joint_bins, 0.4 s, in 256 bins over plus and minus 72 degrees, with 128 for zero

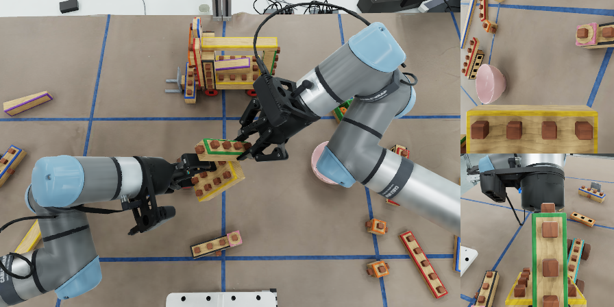R joints 42 -56 91 -38 146 -16, 408 -46 232, -24 67 -71, 95 32 -2, 32. L joints -24 -113 -101 -145 -100 77, 377 36 159, 23 -67 -71, -24 67 -70, 78. Camera 186 -21 805, 35 -1 -94, -2 -100 0

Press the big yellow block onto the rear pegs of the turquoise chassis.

128 128 129 128 128 128 0 128 128 128 128 128 128 110
